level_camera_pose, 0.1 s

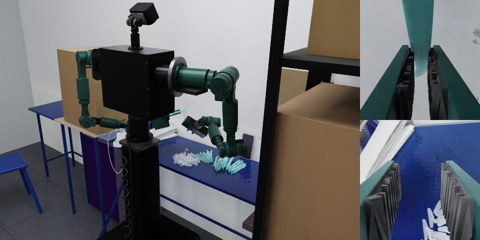R 66 734 1824, -19 52 83, 84 53 -14, 27. L -9 628 1869, 97 -21 9, 23 93 -27, 10. Camera 920, 0 34 94, 100 0 0
R516684706481552583584553486027 L498657717597479509523593473010

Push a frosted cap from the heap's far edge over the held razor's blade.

R518692710479559578594534499027 L494655717597479509522594473000
